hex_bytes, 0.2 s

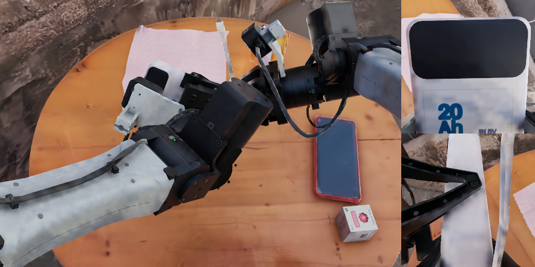R 70 544 439, -94 35 -3, 16 49 85, 33. L 18 546 443, -11 44 89, 32 -83 45, 69. Camera 707, 6 82 57, 100 -7 0

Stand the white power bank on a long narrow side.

80B8057FE7F07F37F1FFF8027EF80380D7F87FE000
